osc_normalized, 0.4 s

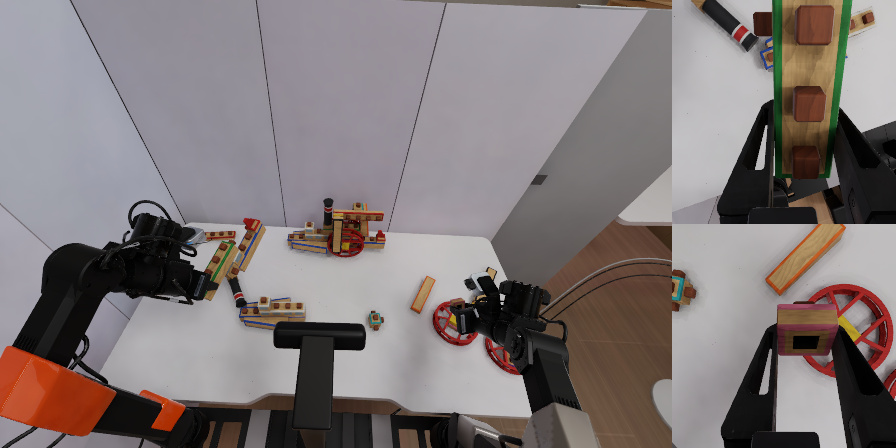R 238 -330 182, 68 18 -71, 25 -97 0, 31. L 219 252 275, 44 -26 -86, -30 -94 12, 31. Camera -100 -13 808, 70 -1 -72, 3 -100 4

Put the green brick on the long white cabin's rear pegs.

[0.000, 0.000, 0.000, 0.000, 0.000, 0.000, 1.00, 0.168, -0.230, -0.199, 0.137, 0.079, -0.432, 1.00]
